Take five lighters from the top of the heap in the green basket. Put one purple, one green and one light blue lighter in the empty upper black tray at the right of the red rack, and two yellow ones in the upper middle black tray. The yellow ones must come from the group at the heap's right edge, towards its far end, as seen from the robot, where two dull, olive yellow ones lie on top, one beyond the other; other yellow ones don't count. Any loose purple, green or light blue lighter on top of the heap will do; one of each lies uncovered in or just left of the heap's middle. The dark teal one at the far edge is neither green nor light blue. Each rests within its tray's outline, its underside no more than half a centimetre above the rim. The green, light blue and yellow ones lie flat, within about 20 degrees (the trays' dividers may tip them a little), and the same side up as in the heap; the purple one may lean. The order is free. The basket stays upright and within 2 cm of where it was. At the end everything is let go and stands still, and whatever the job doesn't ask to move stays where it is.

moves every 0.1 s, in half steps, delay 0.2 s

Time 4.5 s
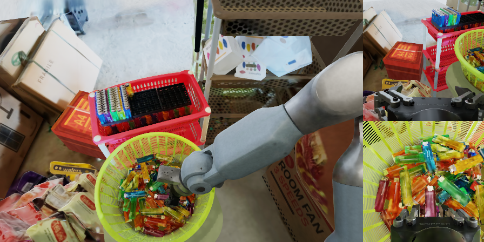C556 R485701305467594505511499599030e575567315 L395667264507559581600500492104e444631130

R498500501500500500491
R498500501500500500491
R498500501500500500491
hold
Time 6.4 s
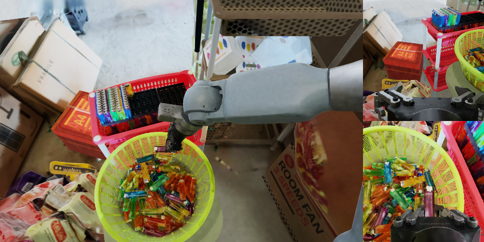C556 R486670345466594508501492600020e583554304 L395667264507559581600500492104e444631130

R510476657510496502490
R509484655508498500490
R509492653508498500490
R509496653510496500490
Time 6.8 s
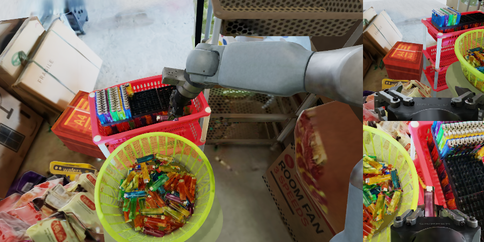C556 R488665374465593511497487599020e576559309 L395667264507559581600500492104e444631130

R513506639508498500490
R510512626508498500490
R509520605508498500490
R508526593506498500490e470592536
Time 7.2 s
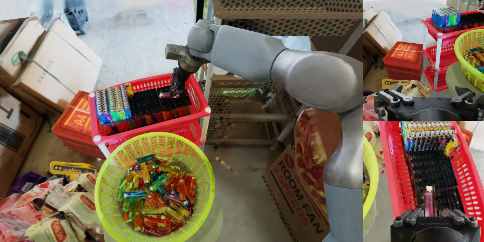C556 R489666400465592514493482598020e566573317 L395667264507559581600500492104e444631130

R508530566e481582528
R501532548505500503490
R500526525
R501520511
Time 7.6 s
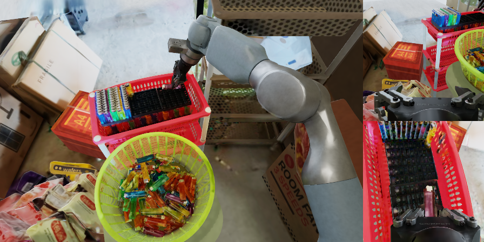C556 R490673413464592516491479597020e561588322 L395667264507559581600500492104e444631130

R501510504
R501502504
R501498504
hold
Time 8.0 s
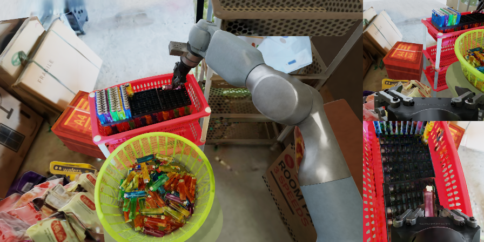C556 R490675415464592517491479597020e560591323 L395667264507559581600500492104e444631130

hold
hold
R502508500
R502516500500496500490
R502520500
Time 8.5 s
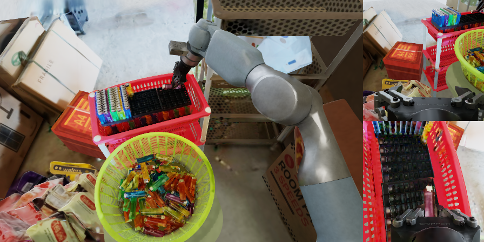C556 R490675415464592517491478597020e560592323 L395667264507559581600500492104e444631130

R504520501500496500490
R501512502
R503510503
R501504502
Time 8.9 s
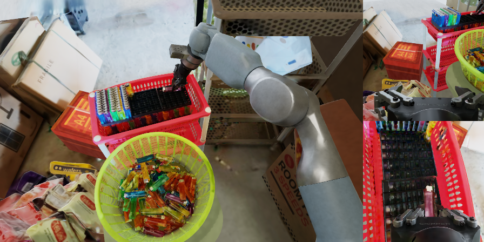C556 R490679415463592516488478597020e560594324 L395667264507559581600500492104e444631130

hold
hold
hold
R502500500500498498514
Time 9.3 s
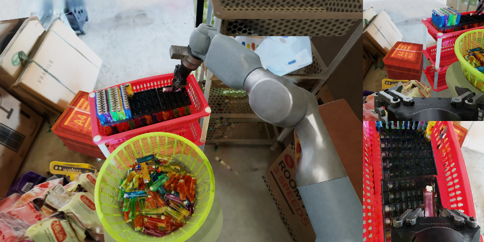C556 R490680415463592516488478597020e559595324 L395667264507559581600500492104e444631130

R502500500500498498511
R500500500500500500508
hold
hold
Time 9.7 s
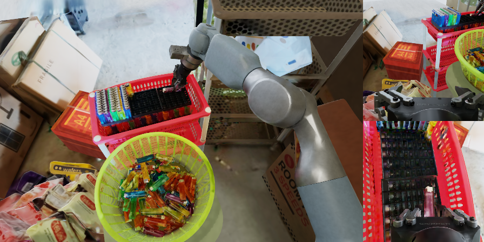C556 R490679415464592516487478597030e559595324 L395667264507559581600500492104e444631130

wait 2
R503486497
R504472491
R501452461498500501507
R494442433495500503507
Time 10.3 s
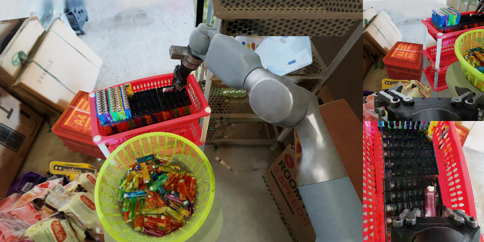C556 R491677414464592516487479597030e562590323 L395667264507559581600500492104e444631130

R482450392491498502505
R472464365491498502500
R467478350491498502500e565430469
R468488348489498501500e561448472
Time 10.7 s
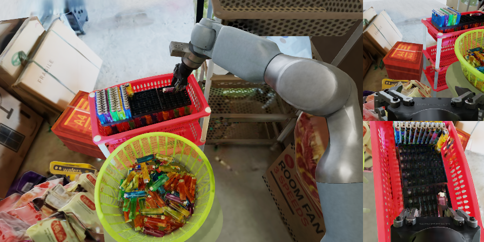C556 R488667397463592514489481598037e571575318 L395667264507559581600500492104e444631130

R466496347489496501500
R466500349491496502500
R465506353491498502500
R466512354491498502500e500458469
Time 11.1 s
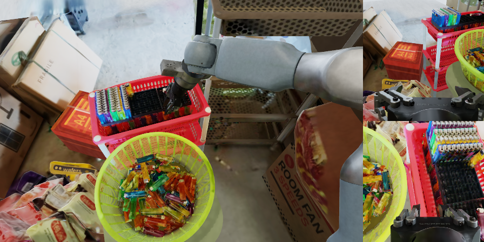C556 R482665368461592509490486599037e580564312 L395667264507559581600500492104e444631130

R466518354491498502500e485458468
R471524359492498498500
R469532360492498498500
R465536361492496500500
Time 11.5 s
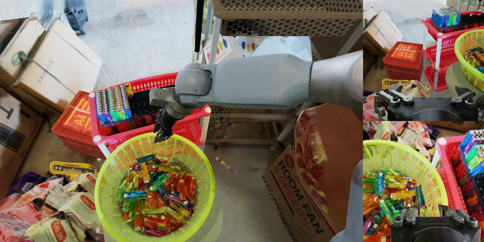C556 R475667344459591504491491599037e580557308 L395667264507559581600500492104e444631130

R467544374491496502500e459490492
R470550389494498500500e451496496
R482554423496500499500
R482552442
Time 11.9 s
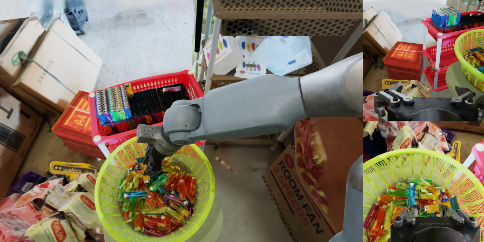C556 R468675319458591500491496599037e575556307 L395667264507559581600500492104e444631130

R487542468496500499500
R491530479
R495514497e500520515
R499504498e507514512
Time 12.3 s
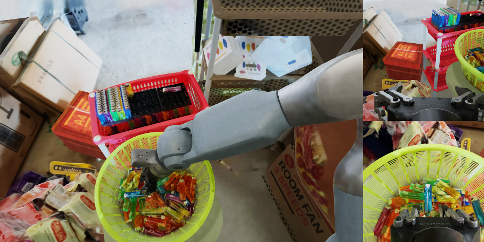C556 R464685309458591498490498599037e568559309 L395667264507559581600500492104e444631130

hold
hold
hold
hold
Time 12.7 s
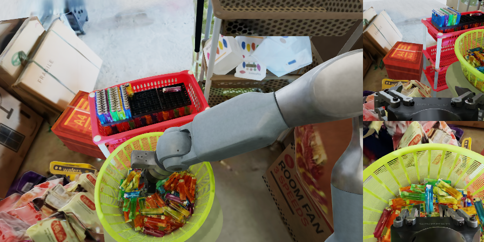C556 R464685308458591497491499600037e568562311 L395667264507559581600500492104e444631130

R496510501
R491520502
R484536500
R477548500e477548527
R478550499e480554530
R478544497
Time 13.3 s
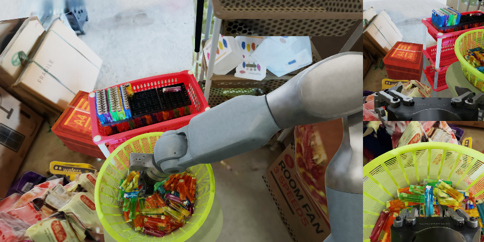C556 R461690308458591498490498600037e565565312 L395667264507559581600500492104e444631130

R482536498
R486530499
R491520502e502534517
R494514500e508532516
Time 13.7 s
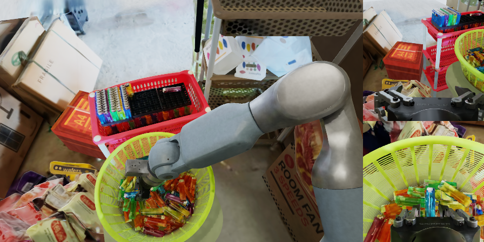C556 R457699308458591497490499600037e561574317 L395667264507559581600500492104e444631130

R494506499498500501474
R498500500498500501474
R500498502500500500482
R500500500500500500491
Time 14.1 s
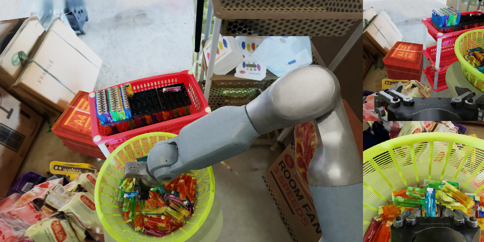C556 R457701308458591497490499600020e561578319 L395667264507559581600500492104e444631130

R498500500500500500491
R498500500500500500491
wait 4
R500484502
R501468502
R506436518502500500490
R513418532504500501490
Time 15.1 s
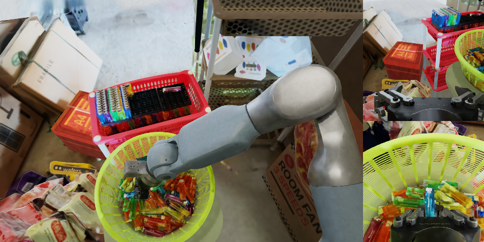C556 R457698309458591497490499600020e563575318 L395667264507559581600500492104e444631130

R520408569505500503490
R529410592506498501490
R537424616508502500490e539448468
R539436625508502502490e526454471
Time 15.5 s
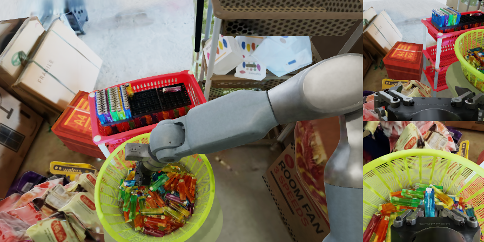C556 R461681319458591498488497599020e571567314 L395667264507559581600500492104e444631130

R545452633508500500490
R544458639508502502490
R544468637506502501490
R546476639506502501490e500508506
